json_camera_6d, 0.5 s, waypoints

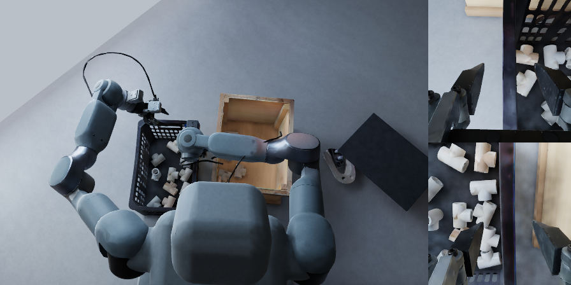R -77 57 1414, 0 21 98, 100 3 -1, 52. L -202 -97 1456, 60 27 75, -4 95 -31, 51. Camera 1585, -1 -32 -95
{"right": {"position": [-0.077, 0.057, 1.414], "rotation": [0.035, -0.977, 0.208, 0.999, 0.034, -0.007], "gripper": 0.052}, "left": {"position": [-0.202, -0.097, 1.456], "rotation": [0.799, -0.160, -0.580, -0.037, 0.949, -0.312], "gripper": 0.051}}

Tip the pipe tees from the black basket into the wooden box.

{"right": {"position": [-0.076, 0.071, 1.456], "rotation": [0.034, -0.977, 0.213, 0.999, 0.033, -0.012], "gripper": 0.051}, "left": {"position": [-0.202, -0.081, 1.500], "rotation": [0.800, -0.166, -0.577, -0.033, 0.947, -0.319], "gripper": 0.050}}
